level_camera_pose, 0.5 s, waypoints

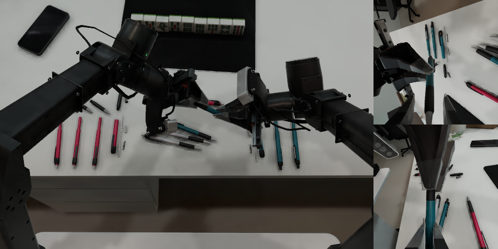R 77 728 318, -94 35 3, 9 16 98, 11. L 26 697 332, 80 59 -10, -58 81 11, 32. Camera 850, 0 93 37, 100 0 0
R519682329406535503509516598011 L506674333580559490442581511032

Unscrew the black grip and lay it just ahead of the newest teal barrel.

R519682329406534503508514599000 L506674331581558487443582510034
